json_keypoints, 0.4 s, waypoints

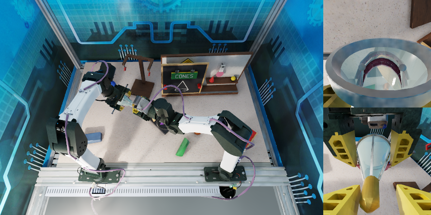R 295 120 198, 54 81 -24, 83 -46 32, 40. L 323 183 188, 16 -37 -92, 84 -45 32, 60. Camera -158 -4 961, 50 0 -87, -1 -100 -1
{"right": {"points": [230.5, 22.7, 226.5, 269.8, 133.5, 188.0, 319.9, 106.0, 207.5]}, "left": {"points": [304.3, 227.1, 297.9, 356.6, 165.2, 200.7, 289.7, 201.0, 175.0]}}

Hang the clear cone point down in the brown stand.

{"right": {"points": [229.3, 26.5, 226.5, 268.3, 137.8, 189.3, 318.3, 110.5, 208.3]}, "left": {"points": [304.2, 227.1, 297.7, 353.7, 166.7, 199.5, 292.3, 199.5, 175.9]}}
